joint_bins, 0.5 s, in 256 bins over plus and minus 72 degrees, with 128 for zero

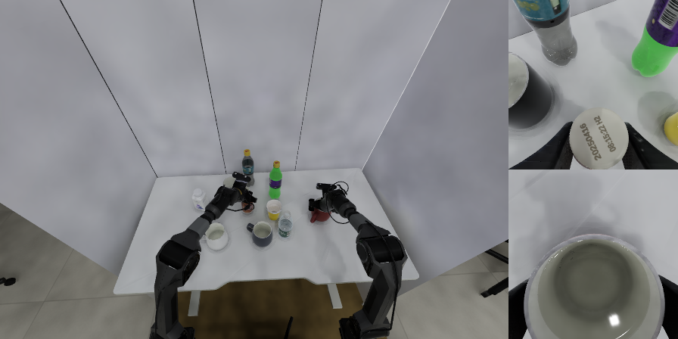R joints 7 108 -78 -10 42 22, 447 -291 61, 39 -8 -92, -18 -98 1, 90. L joints -27 116 -99 2 37 -1, 495 61 132, 58 -28 -77, -44 -90 -1, 36. Camera -77 25 891, 69 -1 -72, -4 -100 -3

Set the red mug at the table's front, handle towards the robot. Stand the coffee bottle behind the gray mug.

128 125 118 130 142 125 126 128 128 114 127 143 128 0
